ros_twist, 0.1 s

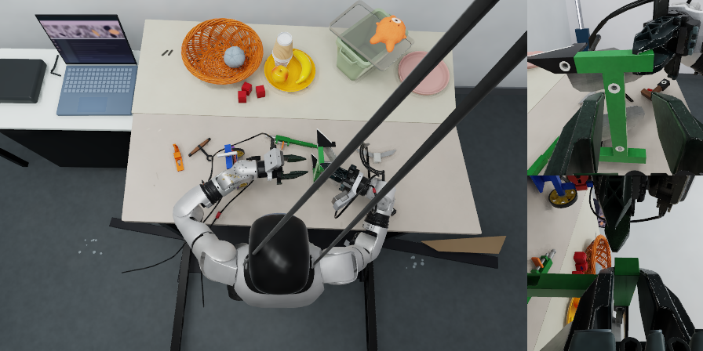R 269 -130 188, 48 88 -8, 7 5 100, 16. L 278 -75 176, 11 -99 -2, -99 -11 0, 34. Camera -37 39 1046, 31 0 -95, 1 -100 1

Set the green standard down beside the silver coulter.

right_twist: {linear: {x: 0.080, y: -0.006, z: 0.015}, angular: {x: -0.82, y: 0.43, z: -0.84}}
right_gripper: {position: 0.000}
left_twist: {linear: {x: -0.117, y: 0.125, z: -0.055}, angular: {x: 0.05, y: 0.01, z: 0.00}}
left_gripper: {position: 0.035}
